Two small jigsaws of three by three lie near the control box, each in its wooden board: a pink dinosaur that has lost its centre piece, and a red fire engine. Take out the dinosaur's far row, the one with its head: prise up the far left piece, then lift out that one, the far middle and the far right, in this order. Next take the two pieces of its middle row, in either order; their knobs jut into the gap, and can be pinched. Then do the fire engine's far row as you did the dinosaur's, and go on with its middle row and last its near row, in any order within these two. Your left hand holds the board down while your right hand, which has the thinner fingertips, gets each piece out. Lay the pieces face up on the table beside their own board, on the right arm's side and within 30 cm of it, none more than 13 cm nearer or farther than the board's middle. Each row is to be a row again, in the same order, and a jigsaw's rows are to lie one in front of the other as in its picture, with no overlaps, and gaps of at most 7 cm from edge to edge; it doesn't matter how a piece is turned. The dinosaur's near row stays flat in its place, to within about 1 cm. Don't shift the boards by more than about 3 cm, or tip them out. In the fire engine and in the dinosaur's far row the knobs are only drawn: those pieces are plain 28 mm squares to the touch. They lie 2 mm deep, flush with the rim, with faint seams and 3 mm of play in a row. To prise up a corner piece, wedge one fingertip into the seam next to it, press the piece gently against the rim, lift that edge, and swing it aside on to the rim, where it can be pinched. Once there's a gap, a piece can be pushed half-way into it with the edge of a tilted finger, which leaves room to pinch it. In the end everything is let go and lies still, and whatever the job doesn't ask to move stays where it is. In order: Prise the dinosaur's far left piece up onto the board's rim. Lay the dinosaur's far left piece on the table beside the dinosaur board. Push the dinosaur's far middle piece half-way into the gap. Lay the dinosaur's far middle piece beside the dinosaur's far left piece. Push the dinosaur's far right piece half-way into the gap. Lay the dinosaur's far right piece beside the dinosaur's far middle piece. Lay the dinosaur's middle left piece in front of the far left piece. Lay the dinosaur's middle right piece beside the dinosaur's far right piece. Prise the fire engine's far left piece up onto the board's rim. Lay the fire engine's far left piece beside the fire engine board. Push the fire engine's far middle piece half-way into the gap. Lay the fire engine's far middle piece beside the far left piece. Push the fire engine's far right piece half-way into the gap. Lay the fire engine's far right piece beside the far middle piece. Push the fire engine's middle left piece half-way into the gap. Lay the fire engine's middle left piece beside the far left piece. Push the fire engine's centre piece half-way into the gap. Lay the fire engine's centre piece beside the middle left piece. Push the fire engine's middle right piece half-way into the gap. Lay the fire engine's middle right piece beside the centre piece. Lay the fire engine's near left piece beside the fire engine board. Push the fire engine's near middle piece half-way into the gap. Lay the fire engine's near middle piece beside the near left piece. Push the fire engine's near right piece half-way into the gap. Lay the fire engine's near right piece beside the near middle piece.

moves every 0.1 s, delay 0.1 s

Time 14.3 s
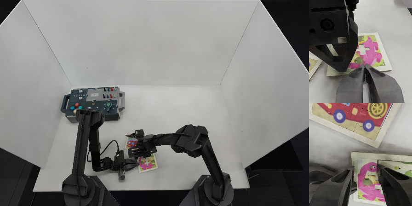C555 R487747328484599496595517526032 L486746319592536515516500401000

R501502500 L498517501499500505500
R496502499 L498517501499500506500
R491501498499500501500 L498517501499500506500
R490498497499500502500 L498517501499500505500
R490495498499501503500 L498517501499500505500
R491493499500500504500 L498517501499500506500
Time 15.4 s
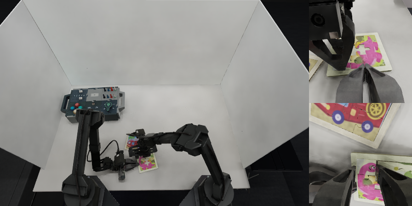C555 R487748328482598492595519524027 L486746319592536515516500401000

R489482498502499504495 L498517501499500505500
R487480497502499504500 L497517501499500506500
R486480497502499504500 L498517501499500506500
R486480497502499504500 L498517501499500505500
R485480497502499504500 L498517501499500505500
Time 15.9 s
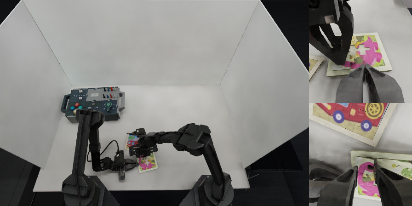C555 R487745329482598492595520524022 L486746319592536515516500401000

R485480497502499504500 L498517501499500506500
R488484499502500503500 L497517501499500506500
R490487501502500503500 L498517501499500505500
R491488502502500503500 L498517500499500506500
R491488502502500503500 L497517501499500506500
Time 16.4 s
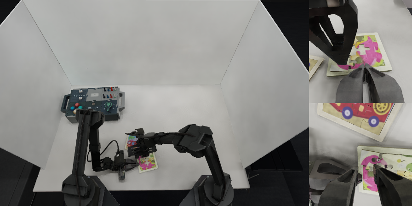C555 R486743327481598492595521525020 L486746319592536515516500401000

R491488502502500503500 L498517501499500505500
R491488502502500503500 L498517500499500506500
R494492501 L497517501499500506500
R496495500 L498517501499500505500
R498498501 L498517500498500506500
L497517501499500506500
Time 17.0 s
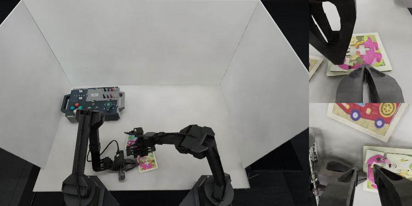C555 R484740327478597493594523525020 L486746319592536515516500401000

L498517501499500505500
L497517501499500506500
L498517501499500505500
R501504501500504497524 L498517500498500506500
R502508502501509494524 L498517501499500505500
R503508500501506495514 L498517501499500505500
